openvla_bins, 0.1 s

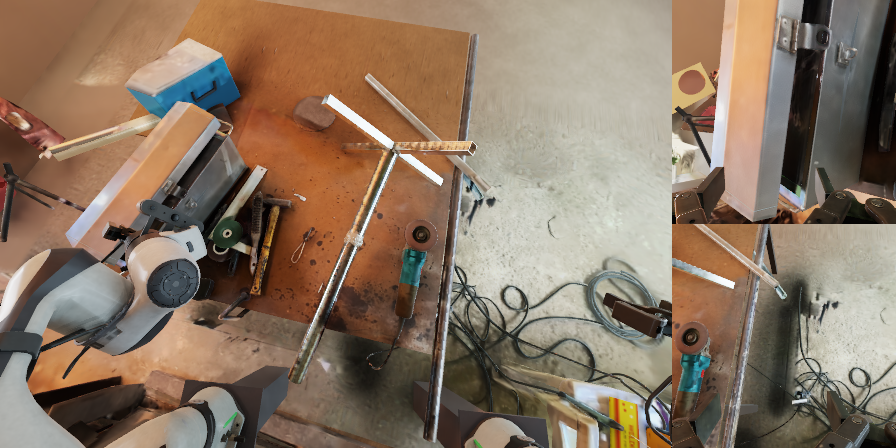R 508 133 492, 5 -18 98, 99 12 -3, 88. L -457 28 671, -64 -16 75, 65 41 64, 78. Camera 934, -3 -33 -94

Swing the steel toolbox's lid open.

128 128 128 128 128 128 255 126 126 131 128 123 131 228
